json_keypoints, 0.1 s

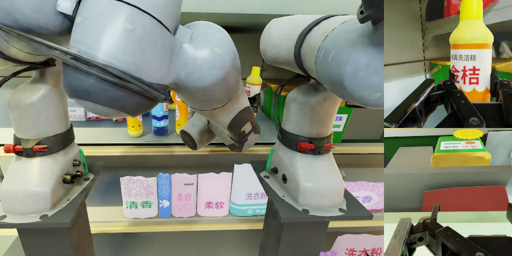R 141 -517 411, 50 -2 -86, 1 100 -1, 88. L 314 -263 145, 70 -69 20, -70 -71 -3, 45. Camera -533 0 369, 92 -6 -38, -5 -100 2
{"right": {"points": [80.4, -515.2, 514.6, 140.0, -571.4, 411.6, 141.3, -463.4, 410.1]}, "left": {"points": [230.3, -180.4, 121.5, 290.9, -286.5, 144.4, 336.5, -240.1, 146.2]}}

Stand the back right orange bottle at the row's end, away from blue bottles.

{"left": {"points": [219.0, -180.0, 121.0, 290.9, -272.9, 148.3, 309.2, -255.3, 148.3]}}
